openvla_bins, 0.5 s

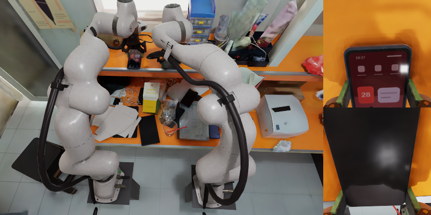R 49 -235 1056, 1 61 79, 100 4 -3, 85. L -159 -313 1098, 1 49 87, 100 3 -3, 80. Camera 1156, -1 -48 -87

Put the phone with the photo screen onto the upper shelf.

128 128 128 129 129 128 255 128 128 128 128 129 128 255
